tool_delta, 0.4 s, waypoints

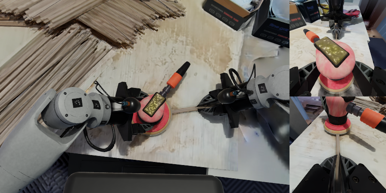R 157 805 142, -70 71 -9, -13 0 99, 11. L 23 763 125, 75 66 9, 12 0 -99, 64. Camera 815, 0 98 21, 100 0 0

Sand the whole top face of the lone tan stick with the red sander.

R501500500500499499489 L478500480499499500459
